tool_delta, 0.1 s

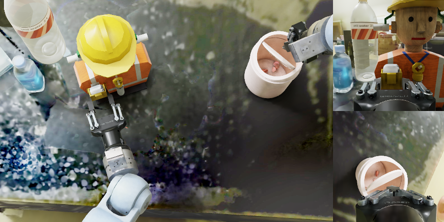R 293 1023 497, -17 92 34, -40 -38 83, 0. L -180 1127 413, -32 18 93, 95 0 33, 43. Camera 1231, 0 95 31, 100 0 0

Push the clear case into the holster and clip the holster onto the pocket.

R500500500500500500500 L492501504500500500457
